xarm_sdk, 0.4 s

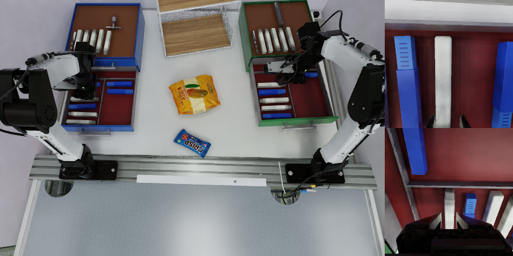R 343 -299 91, 3 30 -95, -100 -6 -5, 23. L 292 449 52, 5 30 -95, 100 1 6, 22. Camera -162 28 898, 35 1 -94, 1 -100 0
right.set_servo_cartesian([342.6, -299.5, 91.1, -176.8, 17.4, -85.9])
right.set_gripper_position(201)
left.set_servo_cartesian([292.5, 449.4, 51.9, 176.6, -17.4, 91.8])
left.set_gripper_position(199)

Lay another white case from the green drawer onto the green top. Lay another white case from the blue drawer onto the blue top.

right.set_servo_cartesian([341.8, -297.1, 91.5, -176.8, 18.1, -85.3])
right.set_gripper_position(199)
left.set_servo_cartesian([291.6, 451.4, 52.2, 177.1, -17.7, 91.7])
left.set_gripper_position(208)
